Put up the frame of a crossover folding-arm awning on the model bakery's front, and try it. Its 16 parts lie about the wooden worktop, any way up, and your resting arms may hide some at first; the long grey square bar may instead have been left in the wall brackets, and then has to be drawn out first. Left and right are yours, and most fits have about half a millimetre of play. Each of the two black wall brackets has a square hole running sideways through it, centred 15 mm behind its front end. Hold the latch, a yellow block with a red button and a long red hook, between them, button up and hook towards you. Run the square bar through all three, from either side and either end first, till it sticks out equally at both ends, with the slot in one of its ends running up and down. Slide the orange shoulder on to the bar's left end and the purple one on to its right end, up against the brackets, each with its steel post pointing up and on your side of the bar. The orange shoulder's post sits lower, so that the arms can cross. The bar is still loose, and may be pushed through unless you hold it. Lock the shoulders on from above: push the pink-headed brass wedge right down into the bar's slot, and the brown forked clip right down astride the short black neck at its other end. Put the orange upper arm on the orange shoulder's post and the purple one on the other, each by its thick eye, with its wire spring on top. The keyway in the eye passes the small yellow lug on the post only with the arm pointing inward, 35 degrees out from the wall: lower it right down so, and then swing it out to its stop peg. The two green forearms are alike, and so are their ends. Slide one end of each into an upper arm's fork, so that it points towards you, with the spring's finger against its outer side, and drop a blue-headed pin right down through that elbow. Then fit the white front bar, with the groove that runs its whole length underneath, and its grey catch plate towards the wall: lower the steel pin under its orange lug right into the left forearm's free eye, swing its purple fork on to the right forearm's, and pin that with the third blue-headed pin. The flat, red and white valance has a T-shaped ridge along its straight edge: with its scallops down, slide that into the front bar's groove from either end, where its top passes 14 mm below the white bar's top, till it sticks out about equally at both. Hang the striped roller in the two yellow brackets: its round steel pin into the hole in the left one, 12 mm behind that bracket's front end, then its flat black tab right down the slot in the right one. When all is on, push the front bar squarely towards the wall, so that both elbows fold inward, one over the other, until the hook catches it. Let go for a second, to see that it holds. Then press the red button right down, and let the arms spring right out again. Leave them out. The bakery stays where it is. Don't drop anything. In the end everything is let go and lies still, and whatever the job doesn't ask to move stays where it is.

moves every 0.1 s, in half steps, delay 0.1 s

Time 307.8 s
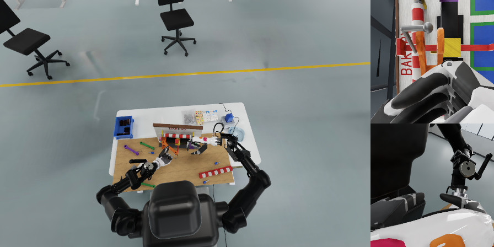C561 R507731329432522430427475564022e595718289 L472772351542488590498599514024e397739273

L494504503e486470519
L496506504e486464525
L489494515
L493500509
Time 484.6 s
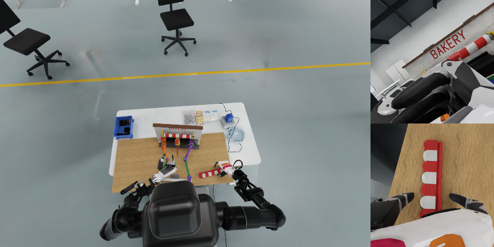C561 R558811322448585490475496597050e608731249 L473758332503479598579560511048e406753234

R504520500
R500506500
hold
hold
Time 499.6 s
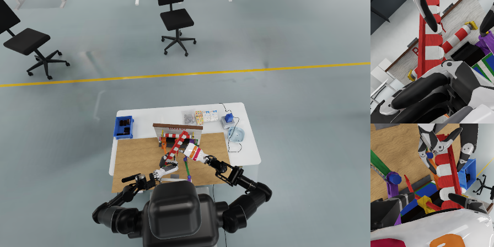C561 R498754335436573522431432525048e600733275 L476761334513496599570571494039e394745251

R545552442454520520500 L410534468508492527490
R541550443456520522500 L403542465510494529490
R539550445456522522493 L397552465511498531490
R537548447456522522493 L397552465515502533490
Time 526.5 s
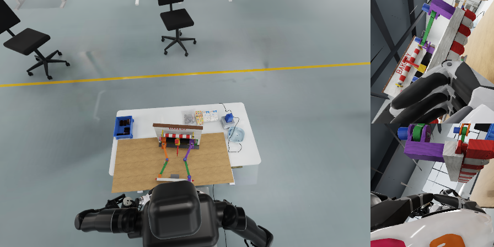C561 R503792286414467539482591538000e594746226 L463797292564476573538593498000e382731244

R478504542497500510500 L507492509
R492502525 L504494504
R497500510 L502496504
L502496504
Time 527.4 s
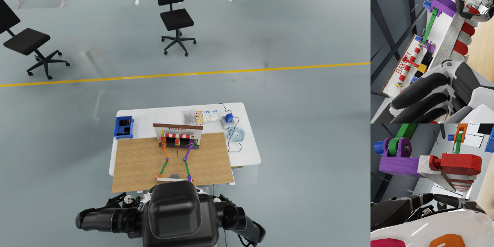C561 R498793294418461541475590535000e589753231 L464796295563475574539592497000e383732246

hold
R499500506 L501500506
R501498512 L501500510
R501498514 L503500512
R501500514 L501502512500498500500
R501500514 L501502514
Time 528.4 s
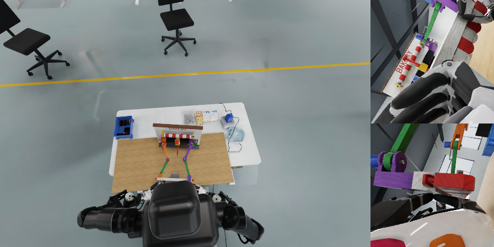C561 R498793299419462545475591532000e588754234 L465795300562474574539592499000e383733247

R504496522492510503500 L502498520506496503500
R502498520492510503500 L502498518504496500500
R502498524488512503500 L502496524506496501500
R503496530486512505500 L501496530508494503500
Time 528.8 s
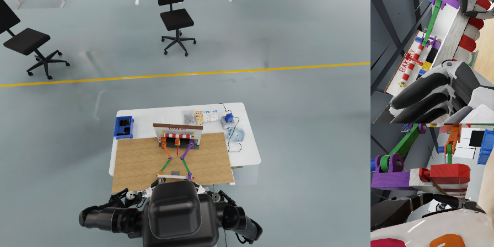C561 R498793304424464555475593526000e586756234 L465794305560471575539592505000e384734248

R502498520492508503500 L502500518504496502500
R500498518494508503500 L502500518504496500500
R502498524488512505500 L502498524506496503500
R503498530486514505500 L501496530508494503500
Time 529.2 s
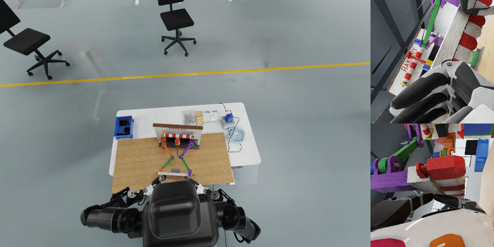C561 R498792308428466561474594521000e584757234 L466794309558469576538592508000e385735249

R502496518492508503500 L500498520506496501500
R500494518504506498500 L500500518504496498500
R502492524511510493500 L500498524502492498500
R502492526513510493500 L500496528502490498500
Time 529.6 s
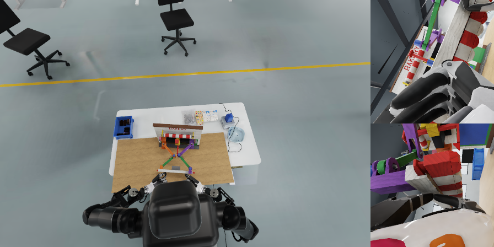C561 R499792313434469568475595519000e582758234 L466793314555466577537592514000e387737250

R502492524512510495500 L502496528504492496500
R502492526512510495500 L502498526504492496500
R500492524510510495500 L502498526502492498500
R499496514506506497500 L501498516
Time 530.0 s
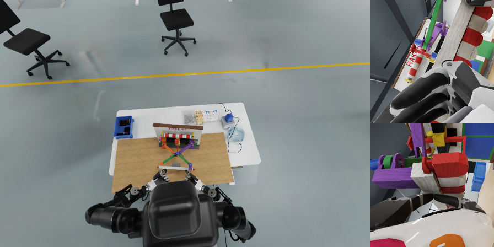C561 R500791319438466570481594529000e579760234 L466792319549463579538590518000e388740251

R499496512506504497500 L501498516502496498500e508512495
R501496516508506497500 L500500518502494498500e511514493
R502496518508508497500 L501504512500494498500
R501496516508506497500e501502512 L501504510500494498500
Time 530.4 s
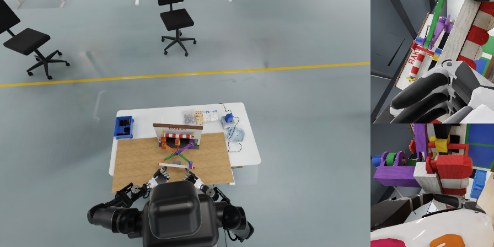C561 R500790321439464571485593534000e577761234 L466791323546461580539590521000e390741251

R499496512506504497500e505500514 L499502512
R501496512 L501502512500496498500
R501496512502504498500 L499502512
R503498512 L501502512500496500500
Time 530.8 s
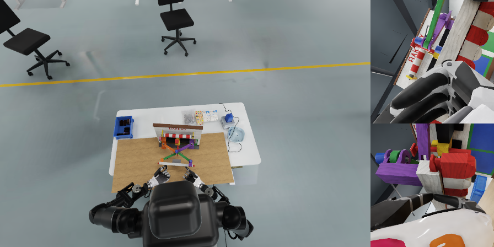C561 R499790324441462571487592538000e577762237 L467791325543460581539589523000e391743251

R501498510502504500500 L499500512
R503498510 L501500510
R501498510502502502500 L499500510498498502500
R501498508 L499502508
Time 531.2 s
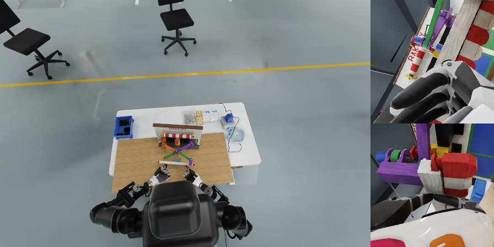C561 R500789326443461572488591539000e576762237 L467791327542460582539589523000e392743252

R501498506502502500500e509498513 L499500506
R501498508e509498515 L499500508500498500500
R501498510502502498500 L501500510
R501498510 L501500512498496500500
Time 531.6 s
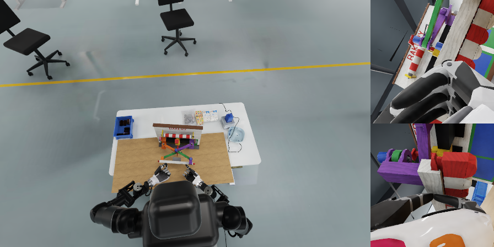C561 R500789328444460573488591540000e577762239 L467790329541461582539589523000e392743252

R501498510502502500500 L499500512
R503498510502504500500 L501500510
R503498508 L501500508
R501498506e505498510 L500500504
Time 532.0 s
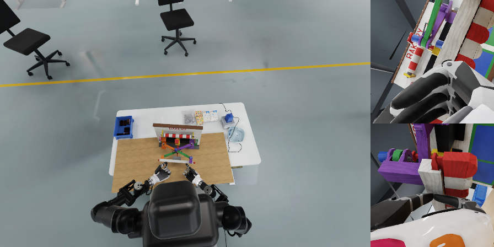C561 R500789329445460573489590541000e576763240 L467790331540461583538589523000e393744253

Re507498511 L500502502
hold
hold
hold
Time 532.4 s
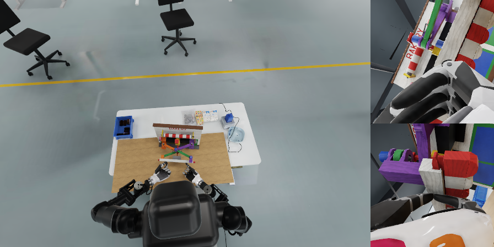C561 R500788330446460573489590541000e577763241 L467790331540461583538589523000e393744254

R502500504502502500500 L499500506500496500500
R501498510 L501500512
R501500508 L501500508
R501498510502502502500 L501498508498498500500
R499498510502504502500 L499498510
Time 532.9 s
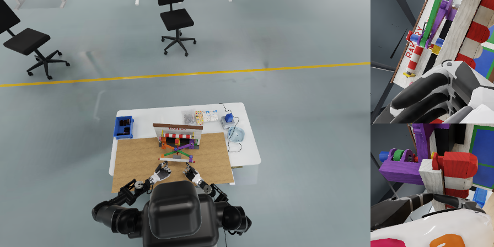C561 R500789331446459574489590542000e576763242 L467790333538462584538589524000e393744254

R499498510 L501496510
R501498510e505498514 L501498508500498500500
R501498510502502500500e507498517 L501500508
R501498510 L501498510500498500500
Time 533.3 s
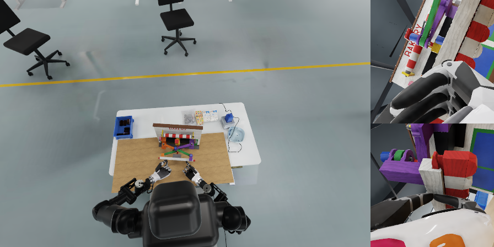C561 R500788333448458574489590543000e576763243 L467790334537462585538590524000e394745255

R500498504 L501498508
R500500504502502500500 L501500506
R499500506 L501500506500498500500
R499498508 L499498510498496500500
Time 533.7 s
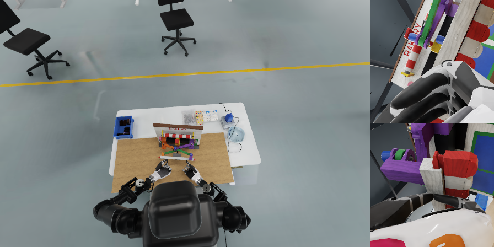C561 R500788335449457574490589544000e576763245 L467790336536462585537590524000e394745255

R501498510502502500500 L501498510
R501498510 L503498508
R501498510502504502500e505498516 L501498508500498500500
R499498508e505498516 L501498510
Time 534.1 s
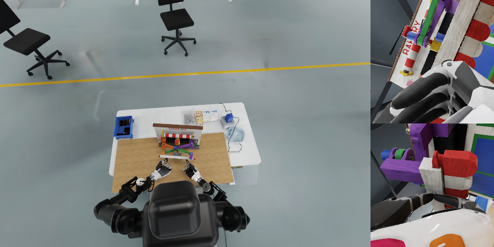C561 R501788336450456575490589545000e575764246 L467789338535463586537590524000e395745256

R499498508 L501498508500498500500
R501498506 L501498506
hold
hold
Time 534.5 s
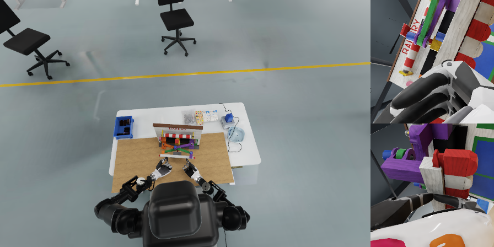C561 R500788338451455575490588546000e576763248 L468789339534463586537590524000e395746257

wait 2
R500500496 L498500496
R499500492 L499500492
R499500488 L499500488
R499502488 L499502486
R499502490 L499502486
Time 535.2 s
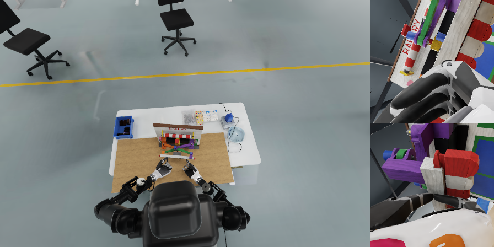C561 R500787336451455575490588546000e576763247 L468789338534463587537590524000e395745256

R499500490 L497502488
R499500488 L497502488
R499502488 L499502486
R499502488e510496503 L499502486
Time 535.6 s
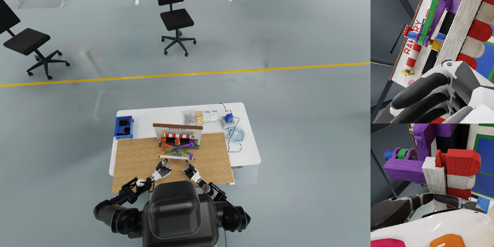C561 R500788335451455575490588546000e576763246 L467789336534463587537590524000e395745255

R499500492e509496507 L499502488
R499500492 L499502488
R499500490 L499502488
R499500488 L497502486
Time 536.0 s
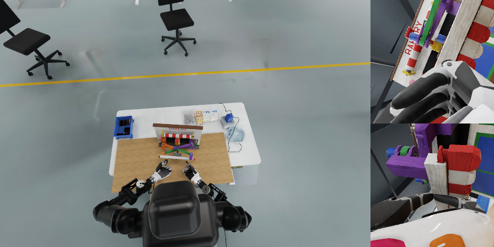C561 R500788333451455575490588546000e577762246 L467789335534463587537590524000e394745254

R499502488 L497502486
R497502488 L499504486
R499502492 L499502490
R498500496 L499502492
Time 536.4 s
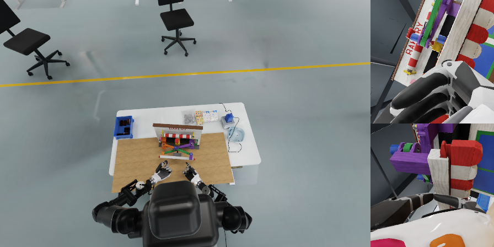C561 R500788331451455575490588546000e578762245 L467789333534463587537590524000e394745253

L499502494
L500502496
L500502496
L500502496
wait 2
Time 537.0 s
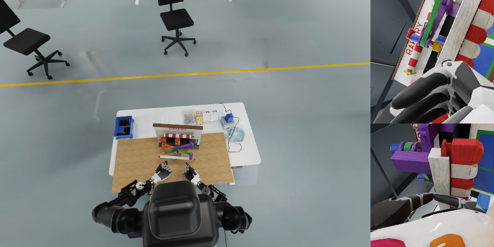C561 R500788331451455575490588546000e578762244 L467789332534463587537590524000e393745252

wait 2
R501480494504500498500 L482500494502500498514
R503460488506498497500 L463500491504502498514
R506440474519490490500 L433512486506504501523
R509428463530484481500 L413516484508506499518
R509434463536480475500 L393520481506502501524
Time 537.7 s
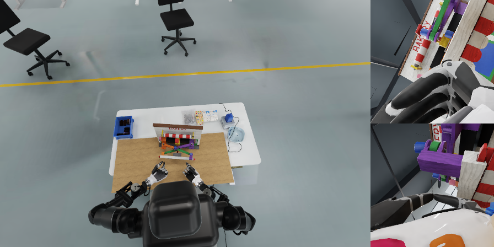C561 R500778327445451567492583555000e583759244 L459789330536458583540587527018e390742250

R509440467540476473500 L383516478504500500518
R508448477543476472500 L388512472500498502518
R508450483543476472500 L396508471495496506513
R505456488543474472500 L414504470492494505507
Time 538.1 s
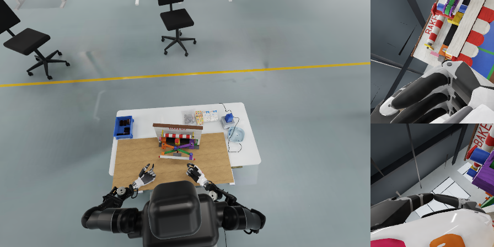C561 R502766320426447541496565576000e593751246 L438791325536456582541586529041e385736246

R505460492543474472500 L424502473490494505500
R504464496543476472500 L444502475492496505500
R502466498541476469500 L458500480494496505500
R502466504541474469500 L479500490
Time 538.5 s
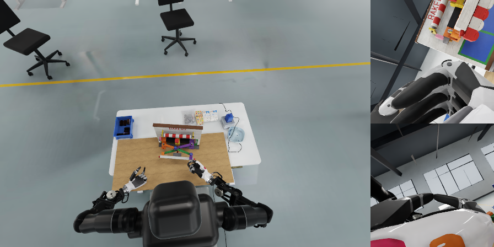C561 R502759318411456511491540591000e600743253 L425791320534462586537589525043e381729243

R501466506543474472500 L492500497
R503472512543476470500
R501474514541476469500
R501472516541474469500 Le497494514
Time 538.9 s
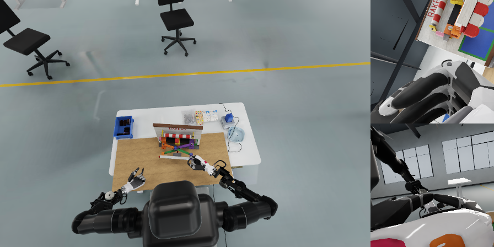C561 R503753318404477482479514597000e604735261 L423791319534463586536590524043e381728242

R498472518541474469500 Le495492516
R498474522541476469500 L497492510
R498476522541476467500
R496476524541474467500 L502502496
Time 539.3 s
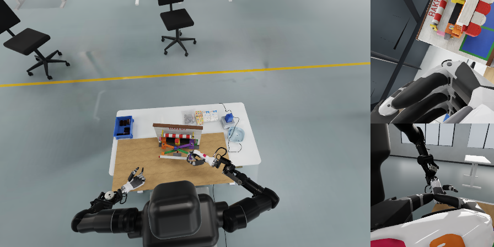C561 R502749321408508461461493592000e604728270 L422791319534463586536590525043e380727243

R496474526539474469500 L500502498
R493476530539474469500
R492478527539472469500
R489478529539472467500 Le497494514
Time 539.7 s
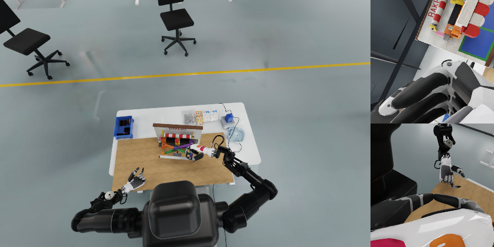C561 R502746326423541451440481578000e601722280 L423791319534463587537590524043e380727244

R487478529537474467500 Le497494516
R485478531537474469500e459474555 L497496506
R485482531537472469500
R481482530535472467500 L500504496
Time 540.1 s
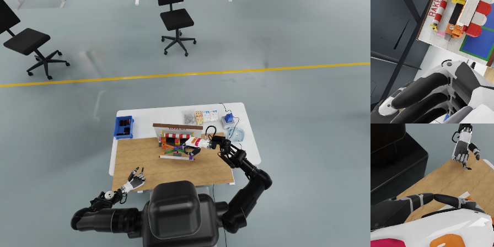C561 R501744332447571453421480559000e594716291 L423791319534462586536590525043e380726245

R481484530535474465500 L502504496
R481484534535474465500
R481488534535472465500
R479490536535474465500e439426533 Le497494514
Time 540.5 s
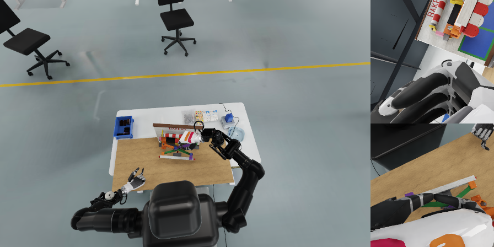C561 R499743339477591466408491538000e583707300 L423791319534463587536590524043e380726246

R477494536533474465500e438424525 Le497494516
R476496542535474463500 L497494508
R474500544537476463500
R472510542535478467500 L500504496
